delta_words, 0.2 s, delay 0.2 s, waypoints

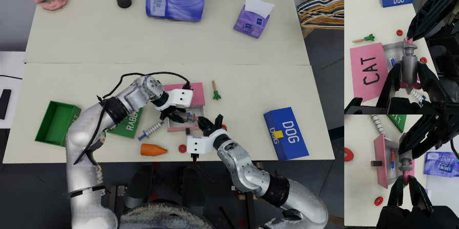R 109 573 143, -36 62 70, -4 -76 65, 11. L 54 586 160, 63 72 -29, -23 -18 -96, 30. Camera 691, 3 96 27, 100 -3 0

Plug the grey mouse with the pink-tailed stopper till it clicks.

R left 22 down 4 away 2 tipaway 0 close 11 L near 1 tipaway 0 close 30
